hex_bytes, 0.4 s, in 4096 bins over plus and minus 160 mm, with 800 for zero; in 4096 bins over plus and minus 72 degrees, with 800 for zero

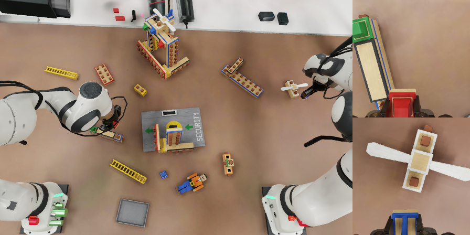R 719 1023 522, 0 100 1, 88 0 48, 31. L -254 1020 348, 0 100 0, 48 1 88, 31. Camera 1117, 4 93 35, 100 -4 0

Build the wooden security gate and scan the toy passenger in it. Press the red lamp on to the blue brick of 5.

9B98609157FB7FF993FFF6A667F8F27FC7F96C7FFF
